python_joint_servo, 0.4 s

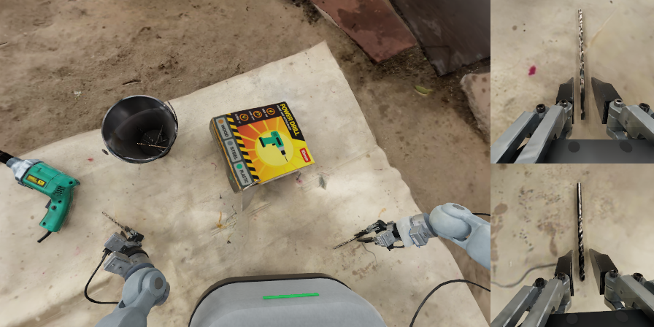R joints -49 29 -38 70 -9 31 -45, 154 -345 30, -26 44 -86, 91 41 -7, 21. L joints 89 -42 0 -82 -88 -24 -38, 207 531 16, 40 50 -77, 78 -62 0, 21. Camera 298 201 852, 18 -12 -98, -2 -99 12
right.servo_j([-0.855, 0.508, -0.659, 1.223, -0.165, 0.539, -0.788])
right.gripper.move(0.021)
left.servo_j([1.554, -0.732, 0.008, -1.426, -1.543, -0.411, -0.666])
left.gripper.move(0.021)

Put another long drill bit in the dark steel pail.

right.servo_j([-0.860, 0.515, -0.661, 1.218, -0.171, 0.522, -0.780])
left.servo_j([1.550, -0.737, 0.009, -1.417, -1.542, -0.409, -0.662])
left.gripper.move(0.020)
